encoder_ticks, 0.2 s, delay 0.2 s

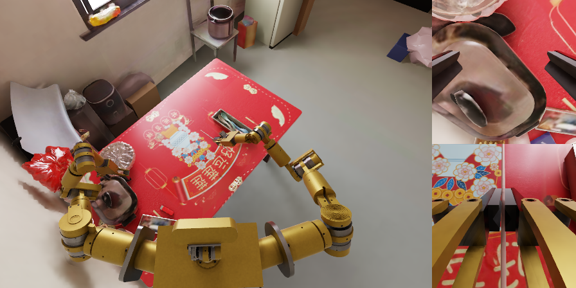R joints -40 74 58 -77 40 74 -5, 600 -37 85, 43 48 -77, 75 -66 0, 4. L joints 33 48 -64 -115 -77 136 -68, 354 491 124, 3 0 -100, 0 -100 0, 91. Camera -86 -33 1300, 48 0 -88, -3 -100 -1
1588,2885,2707,1177,2505,2886,1989,4,2424,2599,1322,738,1168,3590,1270,91

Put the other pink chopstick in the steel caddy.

1633,2821,2779,1363,2608,2835,1783,0,2424,2599,1322,738,1168,3590,1270,91
